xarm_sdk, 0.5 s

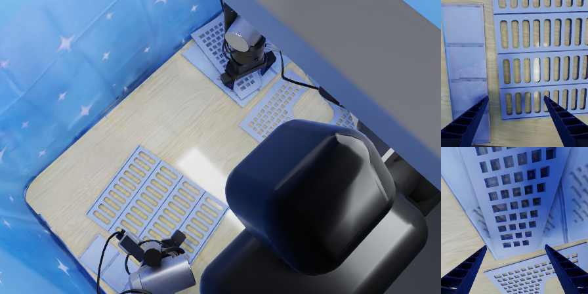R 406 -328 36, 0 1 -100, -29 -96 -1, 103. L 207 205 60, 28 -1 -96, 15 -99 6, 102. Camera 89 97 1156, 19 -19 -96, -70 -71 0
right.set_servo_cartesian([406.2, -327.6, 36.1, -179.7, 0.0, -17.0])
right.set_gripper_position(845)
left.set_servo_cartesian([206.6, 205.2, 60.4, 176.7, -16.1, 9.5])
left.set_gripper_position(842)

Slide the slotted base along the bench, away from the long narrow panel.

right.set_servo_cartesian([406.2, -327.8, 36.2, -179.6, 0.0, -17.0])
right.set_gripper_position(850)
left.set_servo_cartesian([179.4, 99.8, 49.3, 170.7, -6.9, 9.6])
left.set_gripper_position(850)
